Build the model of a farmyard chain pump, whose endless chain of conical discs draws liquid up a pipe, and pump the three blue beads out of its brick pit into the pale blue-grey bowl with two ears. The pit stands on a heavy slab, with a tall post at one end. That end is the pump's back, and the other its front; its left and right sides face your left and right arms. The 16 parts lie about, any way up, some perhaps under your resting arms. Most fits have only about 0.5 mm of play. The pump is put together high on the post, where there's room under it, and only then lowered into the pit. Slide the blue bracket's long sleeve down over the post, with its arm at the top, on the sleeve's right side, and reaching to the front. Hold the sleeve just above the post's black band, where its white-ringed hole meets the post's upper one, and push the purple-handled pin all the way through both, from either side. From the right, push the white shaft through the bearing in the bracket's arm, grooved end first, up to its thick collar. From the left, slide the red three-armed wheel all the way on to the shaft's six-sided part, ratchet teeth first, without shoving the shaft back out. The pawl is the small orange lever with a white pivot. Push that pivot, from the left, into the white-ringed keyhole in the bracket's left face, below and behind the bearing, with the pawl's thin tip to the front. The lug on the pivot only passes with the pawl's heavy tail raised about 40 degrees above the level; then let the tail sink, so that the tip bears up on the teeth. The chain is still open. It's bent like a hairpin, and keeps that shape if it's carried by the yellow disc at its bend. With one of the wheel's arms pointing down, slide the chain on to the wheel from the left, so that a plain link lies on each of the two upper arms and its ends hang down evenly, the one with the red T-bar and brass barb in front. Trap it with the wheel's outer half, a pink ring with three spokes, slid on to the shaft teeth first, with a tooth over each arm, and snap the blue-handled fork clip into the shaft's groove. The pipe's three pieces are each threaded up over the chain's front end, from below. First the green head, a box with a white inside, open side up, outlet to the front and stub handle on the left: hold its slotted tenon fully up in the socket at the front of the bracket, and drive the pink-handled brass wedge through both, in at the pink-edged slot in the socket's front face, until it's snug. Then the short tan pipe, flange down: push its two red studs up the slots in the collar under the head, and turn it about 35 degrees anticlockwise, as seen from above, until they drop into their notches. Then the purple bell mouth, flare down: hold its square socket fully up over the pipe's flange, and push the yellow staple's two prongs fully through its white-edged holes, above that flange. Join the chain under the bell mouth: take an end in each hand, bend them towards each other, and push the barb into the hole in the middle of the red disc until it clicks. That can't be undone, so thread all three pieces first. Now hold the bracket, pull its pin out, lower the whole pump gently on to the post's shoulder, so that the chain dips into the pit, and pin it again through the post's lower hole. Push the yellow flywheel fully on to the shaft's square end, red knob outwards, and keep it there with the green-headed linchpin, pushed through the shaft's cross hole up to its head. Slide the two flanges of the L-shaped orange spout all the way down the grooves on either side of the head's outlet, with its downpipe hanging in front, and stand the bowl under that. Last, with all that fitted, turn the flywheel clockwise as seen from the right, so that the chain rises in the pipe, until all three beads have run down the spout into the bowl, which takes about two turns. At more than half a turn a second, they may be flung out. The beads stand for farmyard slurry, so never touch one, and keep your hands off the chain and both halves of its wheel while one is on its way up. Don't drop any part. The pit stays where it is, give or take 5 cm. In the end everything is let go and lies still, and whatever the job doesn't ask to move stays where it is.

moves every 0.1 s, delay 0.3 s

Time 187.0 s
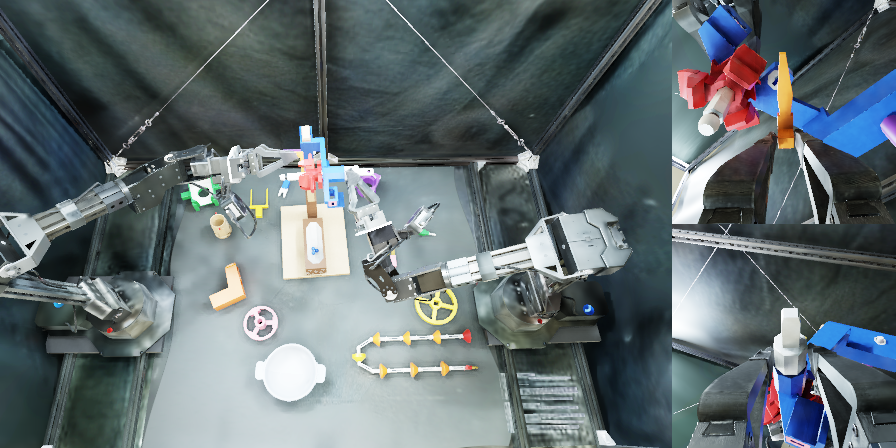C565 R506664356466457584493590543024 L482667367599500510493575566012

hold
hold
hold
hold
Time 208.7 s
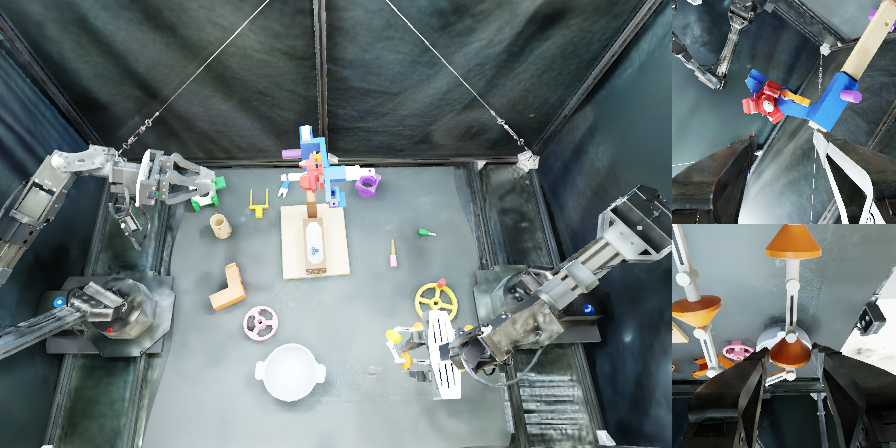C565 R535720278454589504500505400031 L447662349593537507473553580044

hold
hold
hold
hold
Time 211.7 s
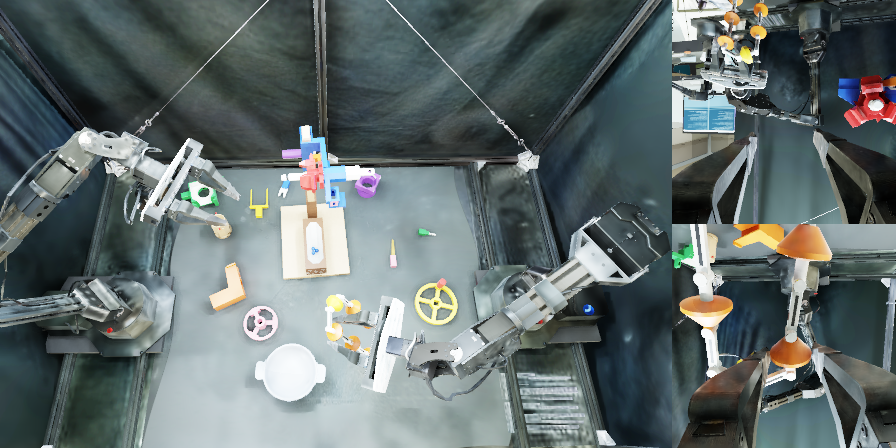C565 R498694288421551533468512406031 L459655331585545473527505596044

R473468506504502516490 L507496489512512501500
R477472504504502514490 L506497489510512501500
R477469503505501515490 L506496488511512500500
R476465501505501517490 L507496489513513500500
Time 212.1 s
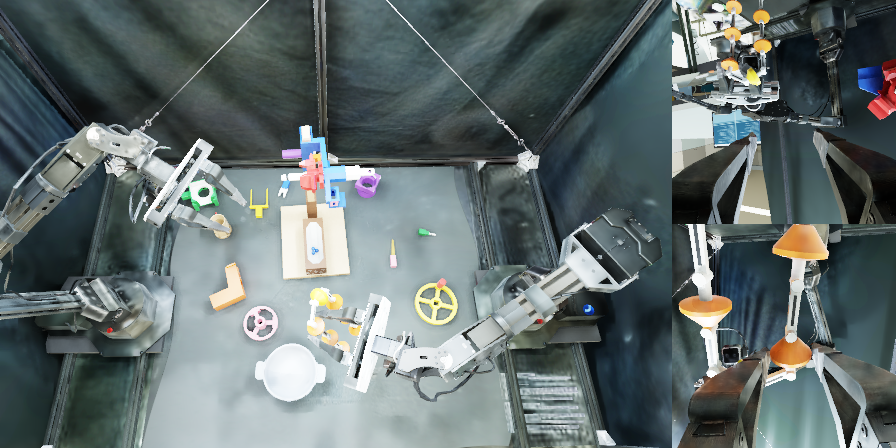C565 R489683289414534538463508408031 L462653326580550467542492591044

R480471502504501514490 L506497490511511500500
R480469501504500515490 L506497489511512500500
R479465499504499517490 L507496489513513500500
R483471500504499514490 L506497490511511500500
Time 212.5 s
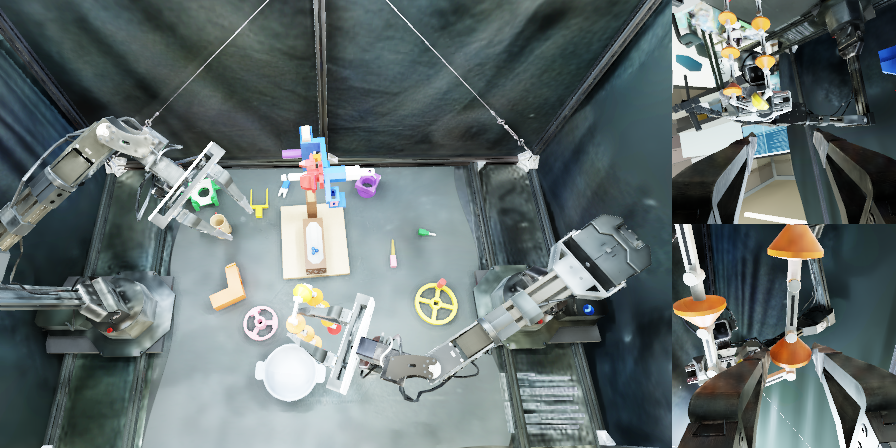C565 R481674288410518539461504408031 L465652322574555462555482582044

R490482502504500508490 L506496489512512500500
R495490504503501503490 L507495488514514500500
R498494504 L509495485516517500500
R499495505 L509495484517518500500
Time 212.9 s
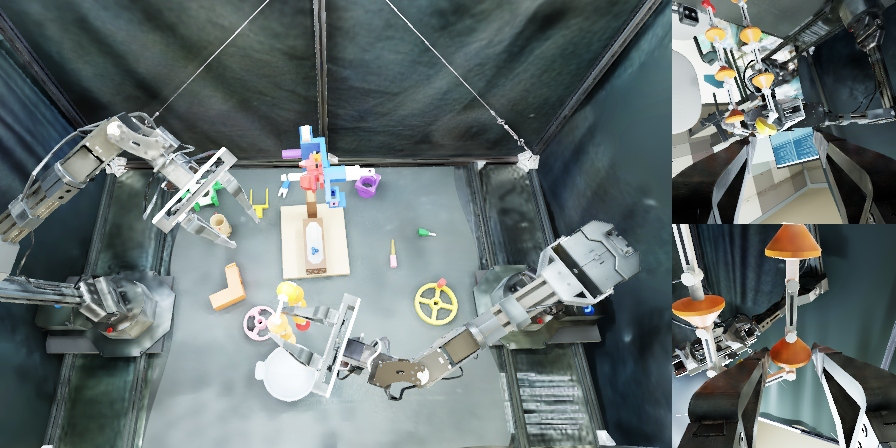C565 R476665286408502538462499407031 L468651317568560459565474571044

R499496504 L509495485517517501500
R499495505 L509494484517517500500
R499497504 L508494485517517500500
R499497503 L508493485516517499500
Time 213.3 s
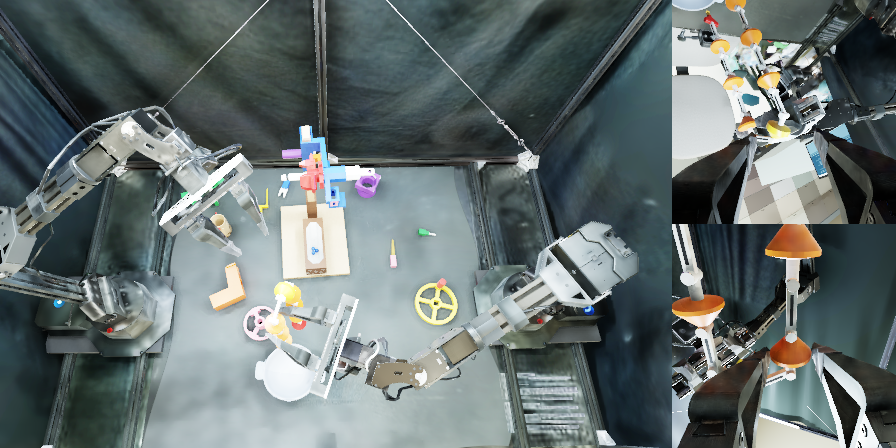C565 R475664286407501538462499407031 L471649312561567458576465554044

L505495491511511499500
L504495492510510499500
L504495494511511499500
L505496493511511499500
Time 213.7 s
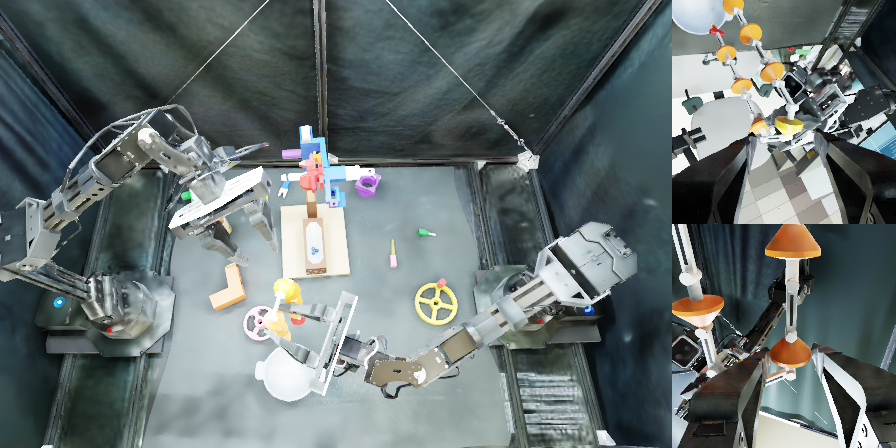C565 R475663287408500539461500408031 L475648304550576459586458528044

L502497495508507499500
L501496497507506499500
L502496497507506499500
L502496495508507499500
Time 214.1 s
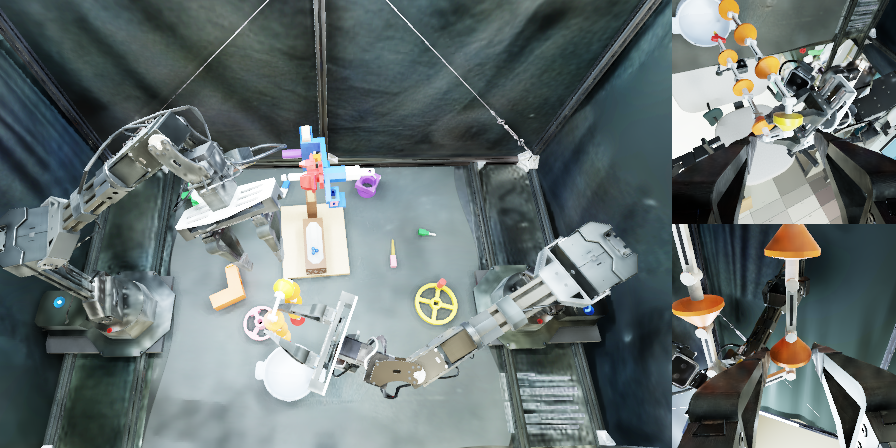C565 R475663287408500539461500408031 L477647302545580461589457515044

L502496494508508499500
L502496495508507499500
L500497498505504499500
L498497500503502499500
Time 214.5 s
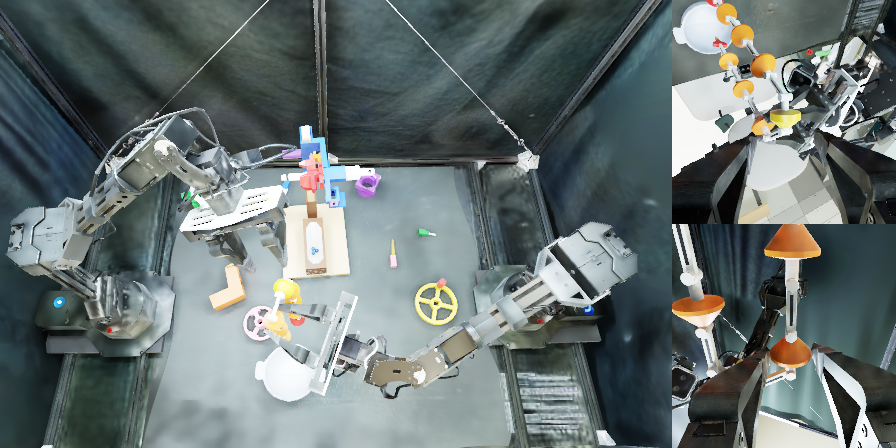C565 R475663287408500539461500408031 L478647300542583463590457506044

L497497502502501499500
L498497502
L498497503
L498497502
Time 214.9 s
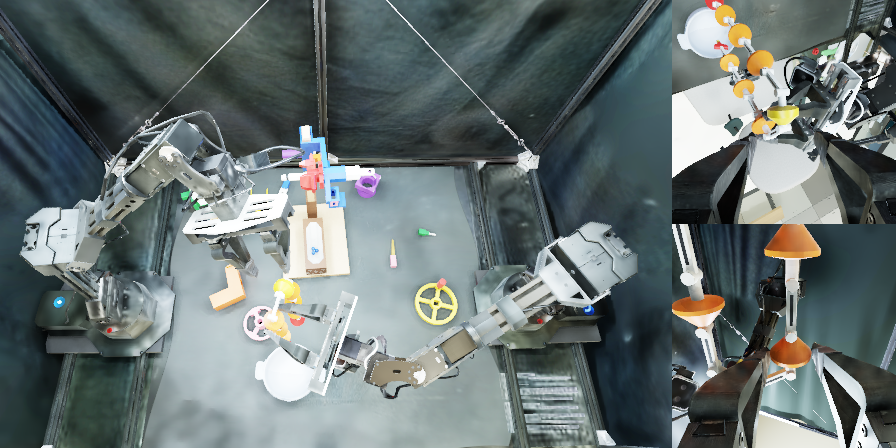C565 R475663287408500539461500408031 L479646298540585465590457498044

L499499502
L498498501
L498498501
L498498500
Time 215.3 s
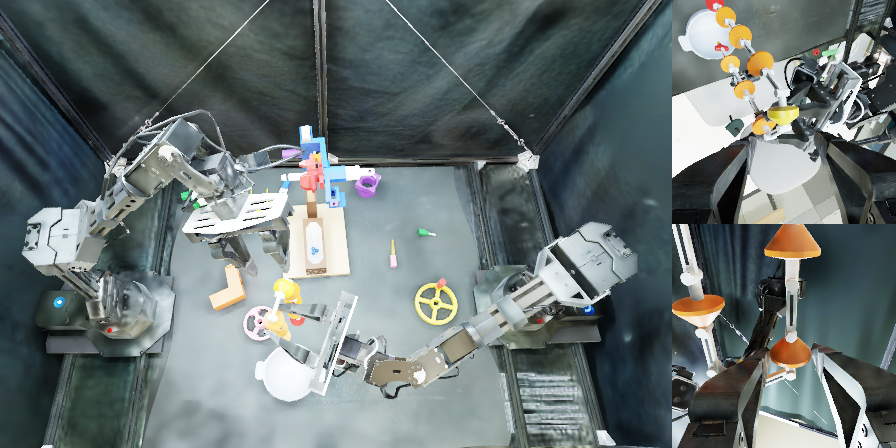C565 R475663287408500539461500408031 L479646298540585465590457498044

L499498500
L498498500
hold
L499498500
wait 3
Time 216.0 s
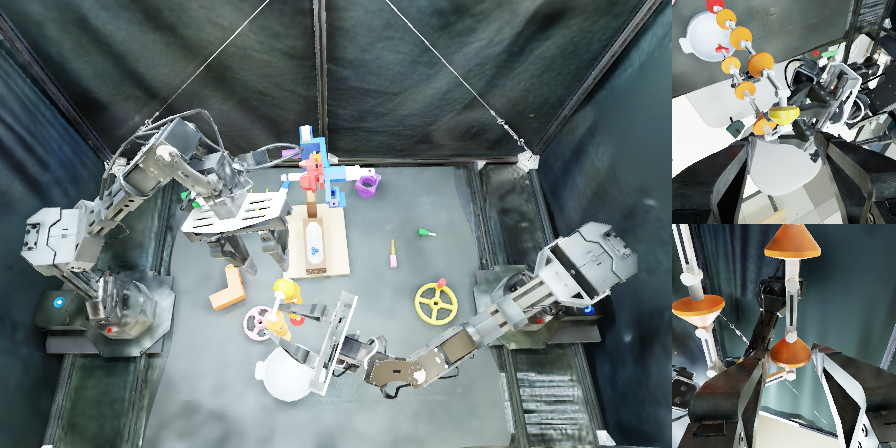C565 R475663287408500539461500408031 L478646298540585466590456497044

L503508497498500500500
L507515494496500500500
L508518492496500500500
L506514494497500501500
L504512495
L503511493
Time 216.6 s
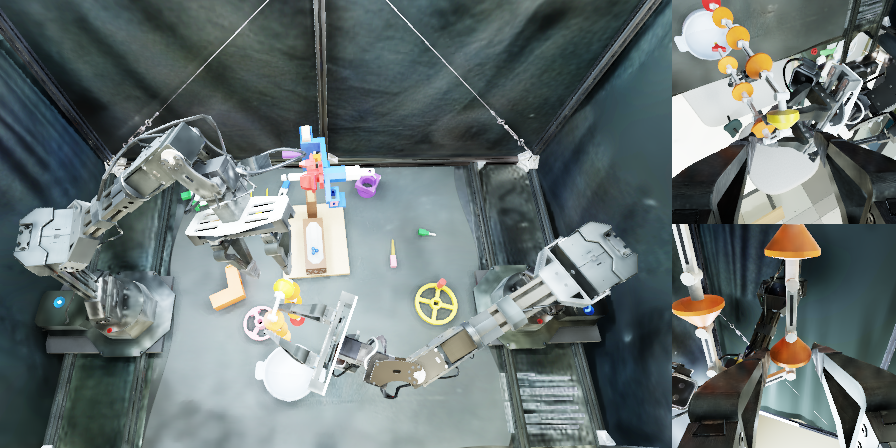C565 R475663287408500539461500408031 L480648297541584464590456498044

L503510494
L503510493
L503510494499501500500
L502507496
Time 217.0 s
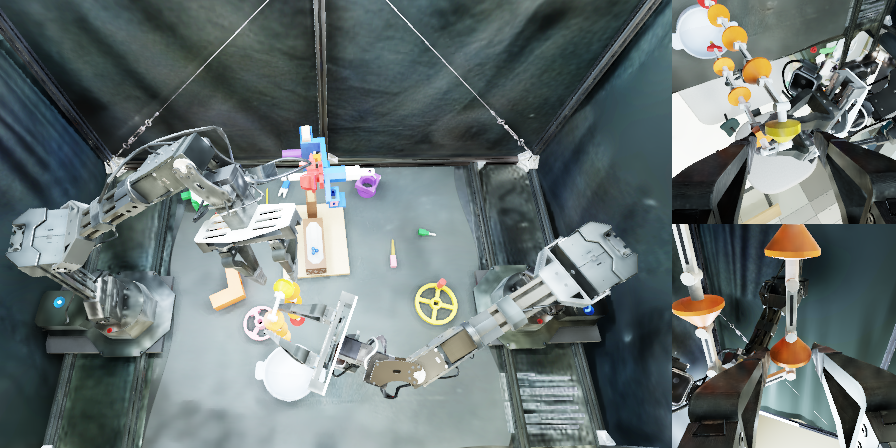C565 R475663287408500539461500408031 L481652296541583463590456500044

L502507496
L502508496
L502507496
L501503497
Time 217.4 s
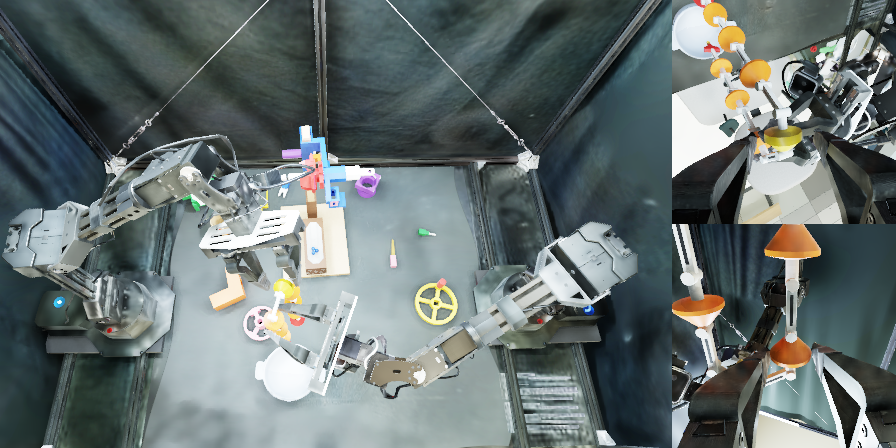C565 R475663287408500539461500408031 L483654295541583462589455500044

L500503498
L501503498
L500503498
L500503498
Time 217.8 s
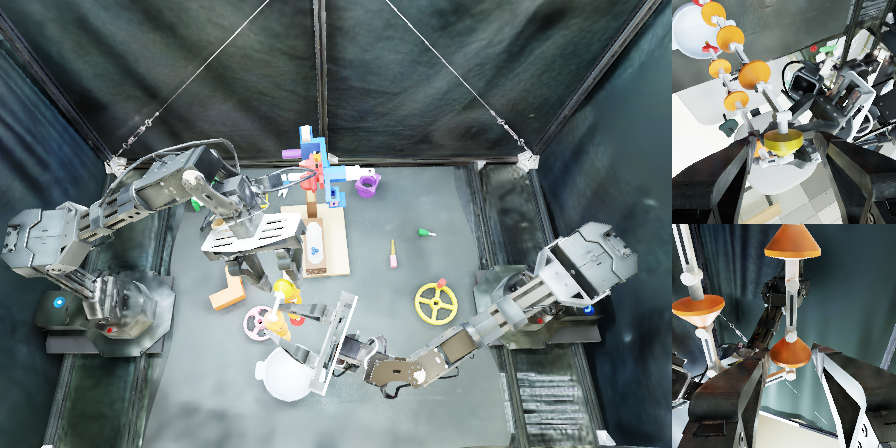C565 R475663287408500539461500408031 L483655295541583462589455500044

L500502499
L500501499
L500502499
hold
hold
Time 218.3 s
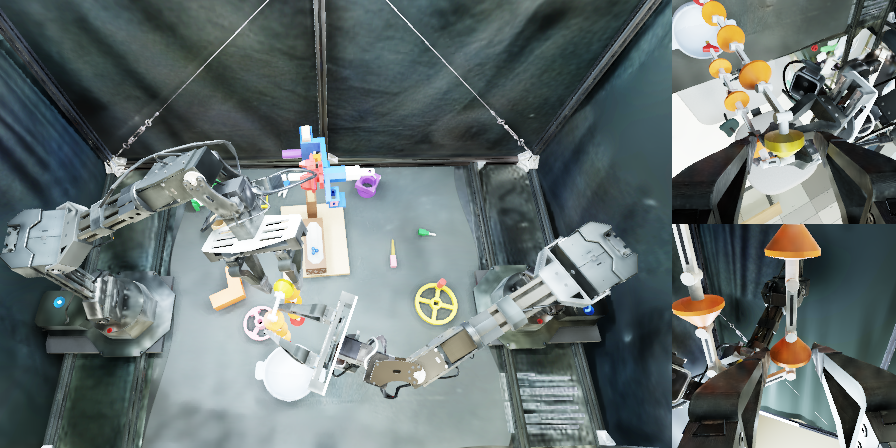C565 R475663287408500539461500408031 L483656294541583462590456499044

hold
hold
hold
hold
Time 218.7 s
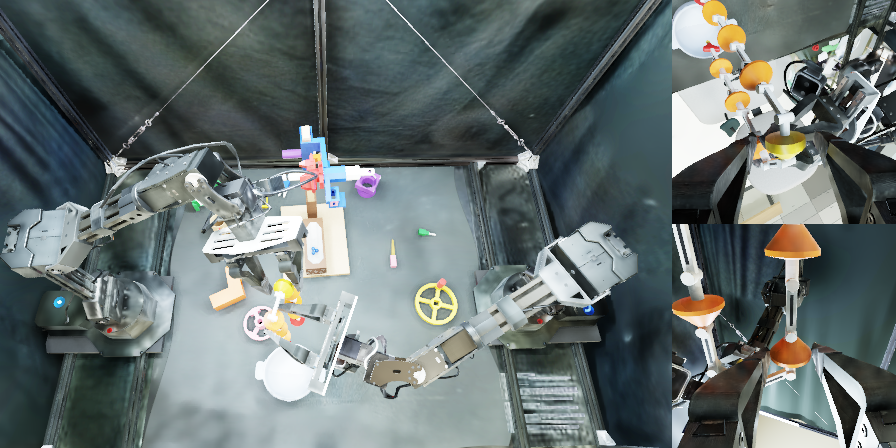C565 R475663287408500539461500408031 L483656294540583461590456499044

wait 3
L500500500500500500475
L500499500500500500475
L501499500500499500485
L500499500500500500489
L500499500500500500489
L500499500500500500489
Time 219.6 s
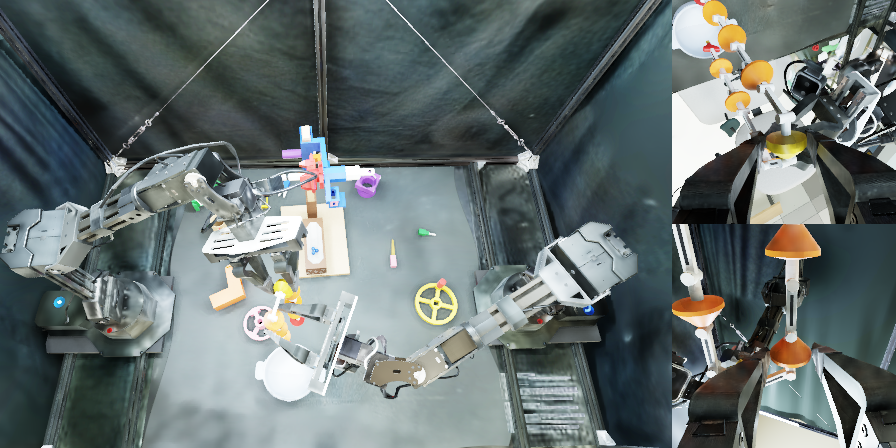C565 R475663287408500539461500408031 L483656294540583462590456499030

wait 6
R501500500499500500514
R501501500499500500508
hold
hold
hold
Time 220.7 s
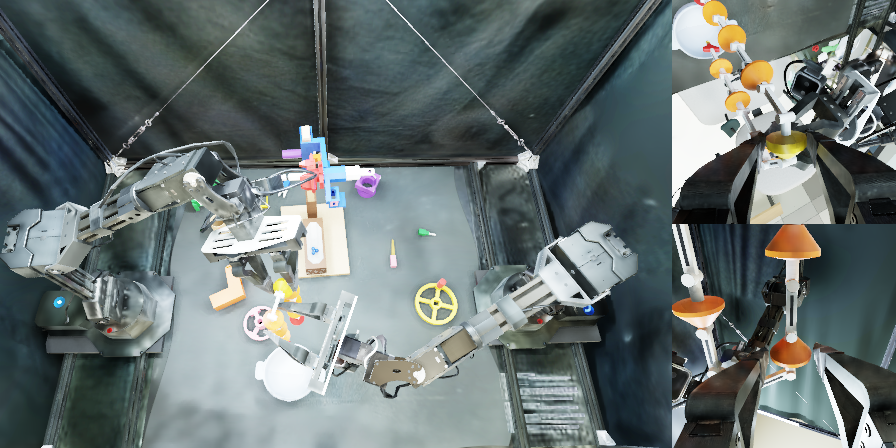C565 R475663287408500539461500408037 L483656294540583462590456499030

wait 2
R508501497
R515500495
R513502494
R513503491
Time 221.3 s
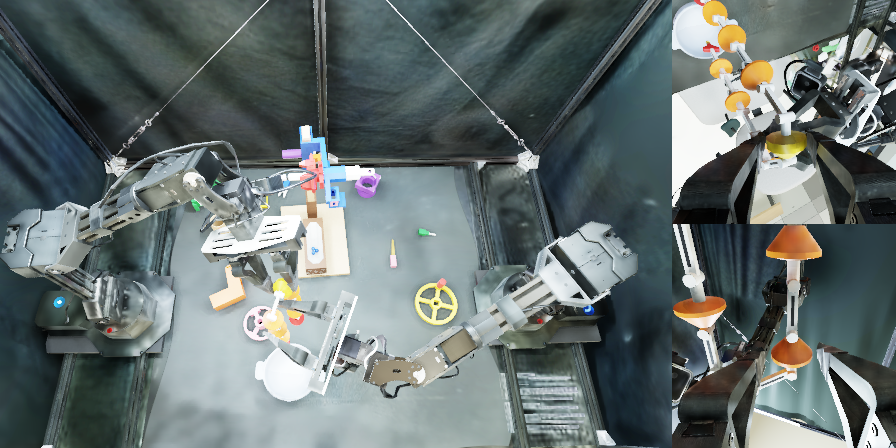C565 R475663287408500539461500408039 L483656294540583462590456499030

R512504492
R512503493
R511504493
R510505493
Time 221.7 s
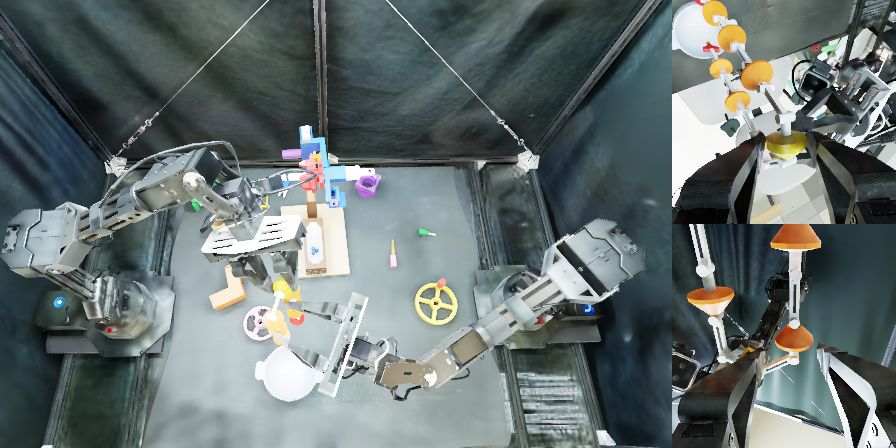C565 R479662286408499540460499408039 L483656294541583462590456499030

R509503494
R509504493
R509504493
R506505496
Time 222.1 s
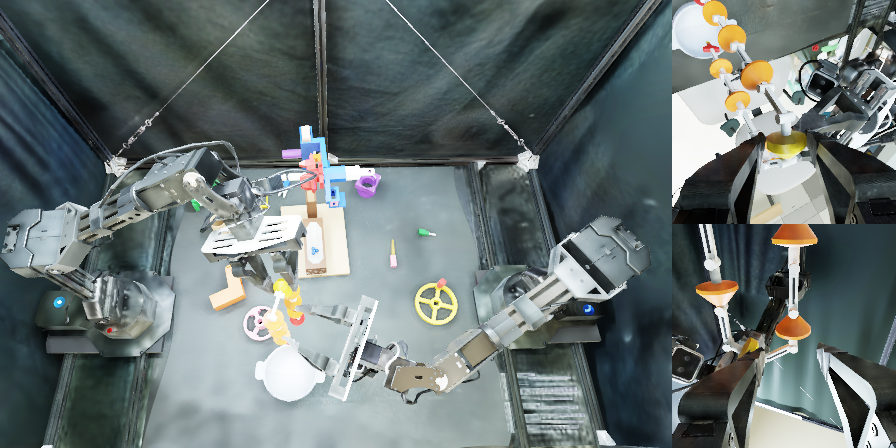C565 R483662285408499540460499408039 L483656294541583462590456499030

R503505496
R501505496
R501505497
R500504497
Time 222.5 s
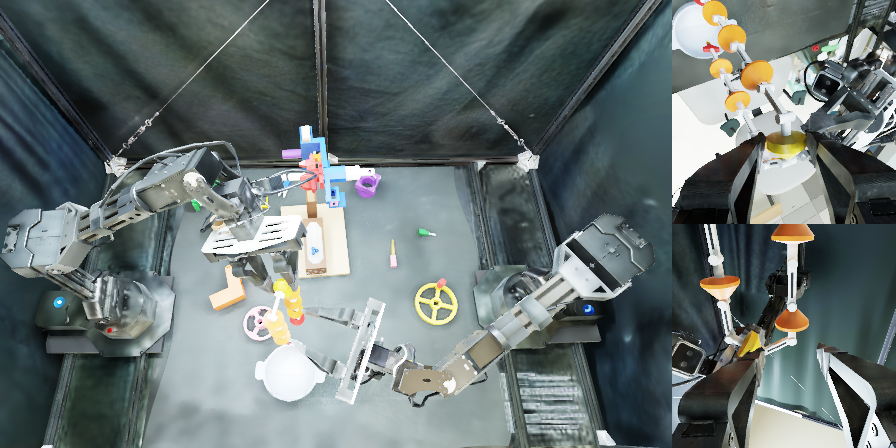C565 R485661284408499540460499408039 L483656294541583462590456499030

R500502498
hold
hold
hold
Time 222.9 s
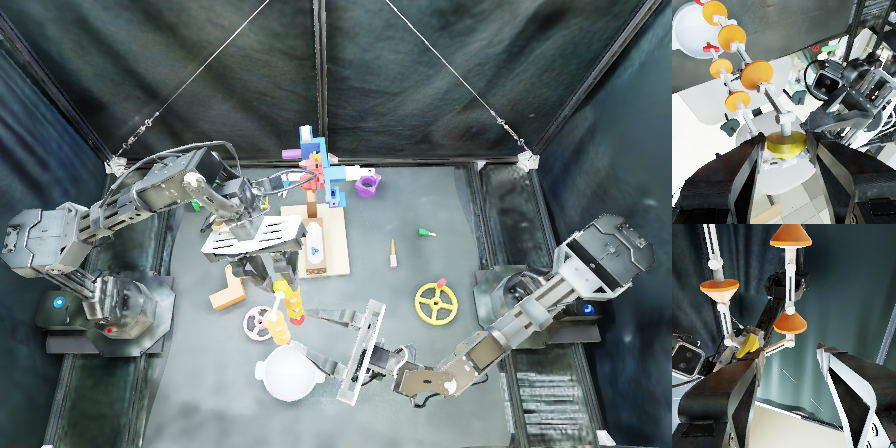C565 R485662284408499539461499408039 L483656294540583462590456499030

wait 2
R512501509499502497500 L500500500505500498490
R524501519498505495500 L501501501511500496490
R528498523498506495500 L500499499514500495490
R530498525497506494500 L498498499515500494490
R532500525497506493500 L496495501516501493490
R531499523496505494500 L496494502515500493490
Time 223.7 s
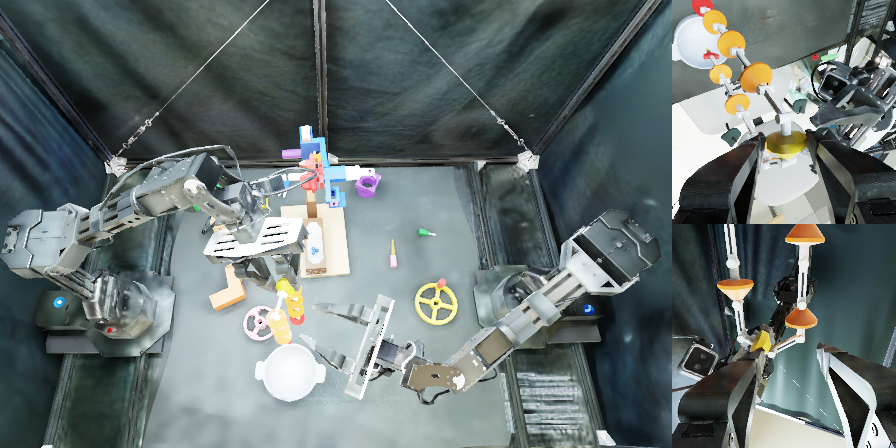C565 R490663287409503542458500409039 L484657294542585468589455497030

R531500524496505493500 L496495502516500493490
R531502525496505492500 L496496502517500493490
R529502523497505492500 L496496503515500493490
R529504523497504491504 L496496505515500494490
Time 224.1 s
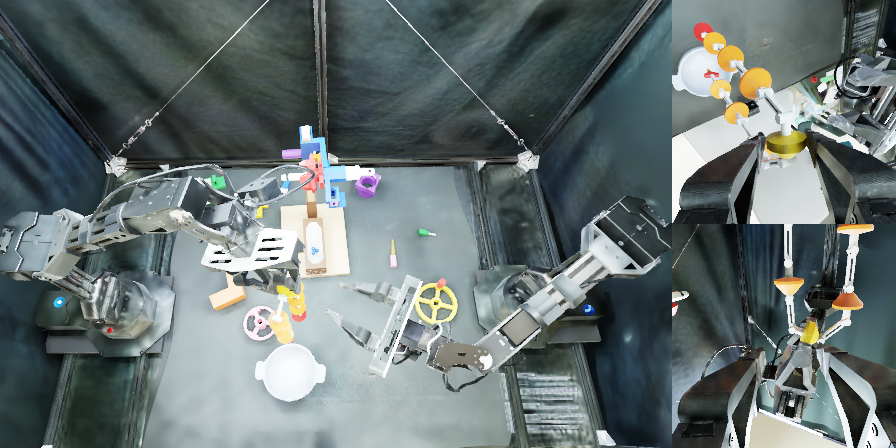C565 R501662296413512548452499412039 L484657293547587483586451488030

R530503525497504491500 L497497509517499494490
R528503522496503492500 L497497509516499494490
R526504523496503492500 L496496521510497496490
R526505523496503491500 L495496536505494498490
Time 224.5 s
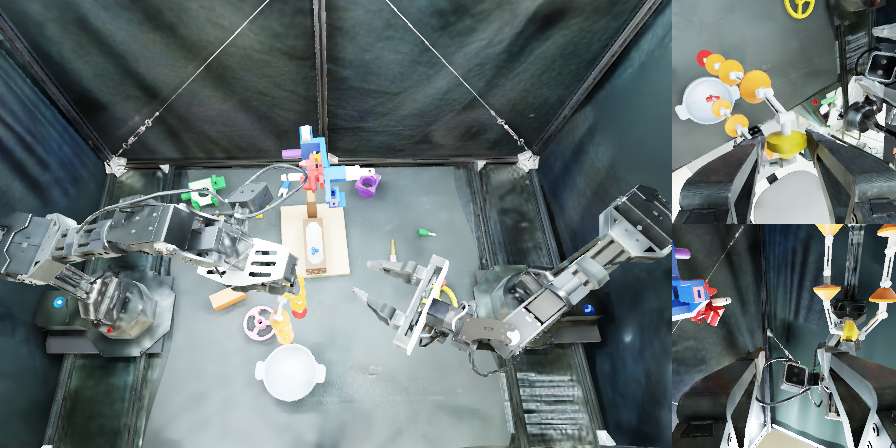C565 R510662304417520551448501415040 L484658293551586497584449481030

R527505524496503491500 L494496548502491499490
R518505518498502493500 L495496539501492500490
R517504517498501493500 L492496536500493500490
R520506518498501492500 L490497537499493500490
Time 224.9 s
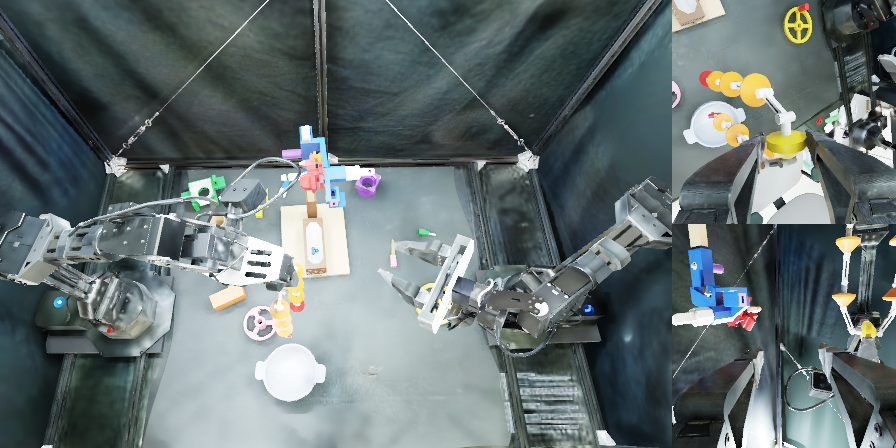C565 R522662313421531552445501416042 L483658299554584509583449477030

R524505522497502491500 L488496545499492500490
R517505516498502493500 L490498536499493500490
R507505508499501495500 L488497533499494500490
R499506501500500497500 L486498534499494501490
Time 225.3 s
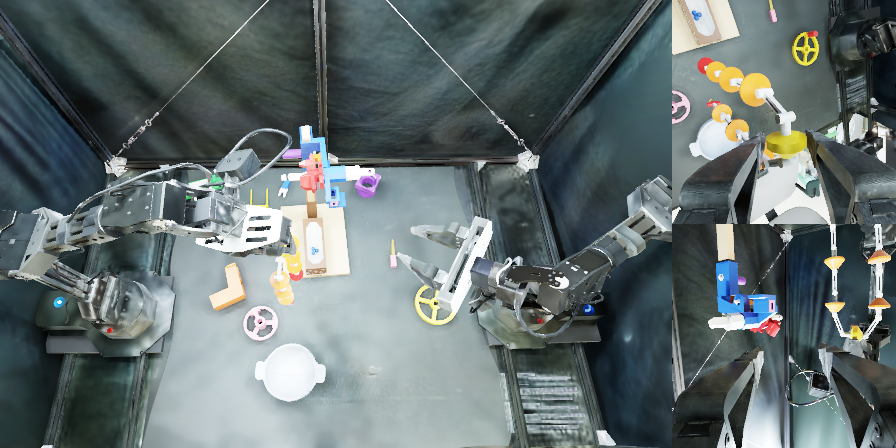C565 R530662320424539552445503417042 L481658312553584513585449485030

R497504500 L483498541498492501490
R496504500 L486498534499493500490
R496504500 L484498532499493500490
R495505500 L481497532499493500490
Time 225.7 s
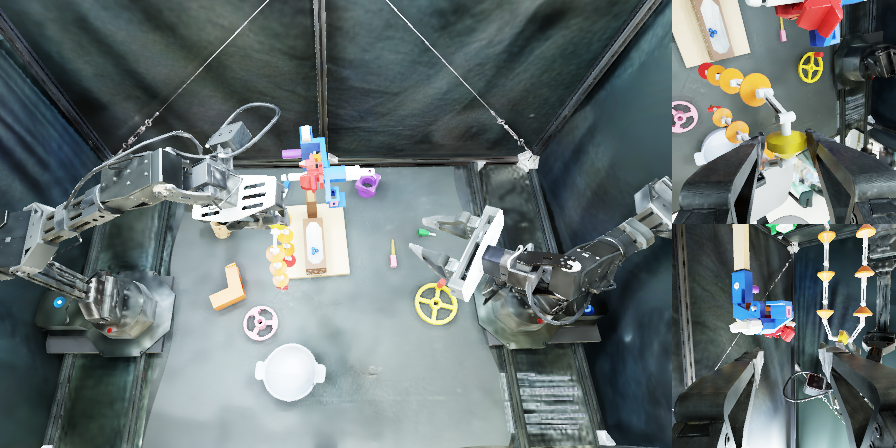C565 R533662323426543551444503417042 L479658322551585514586449492030

R496504500 L479498537498492500490
R498503500 L482498530499493500490
R498502499 L487498526499494500490
L490498522499495500490
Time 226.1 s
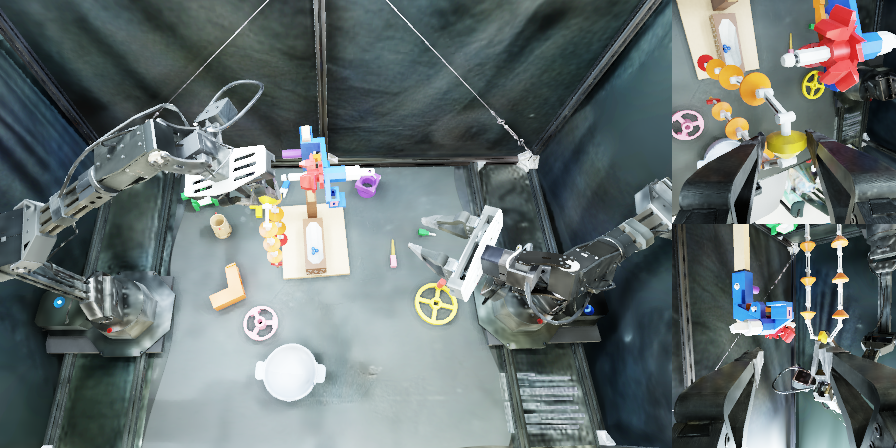C565 R533662323426543552444503417042 L474657335550585516586449502030

L492498521499496499490
L494498520500496499490
L497498514
L502498509
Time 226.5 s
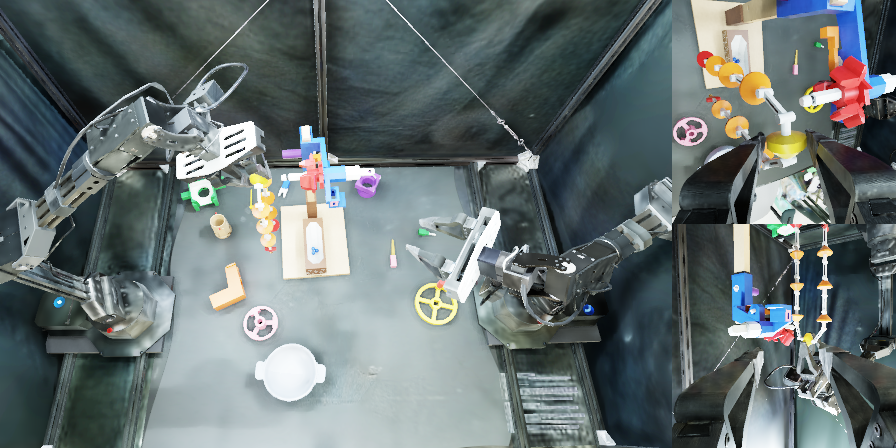C565 R532663323426544552444505417042 L470657343548586518586449510030

L507499505
L508500504
L508500503
L508499504
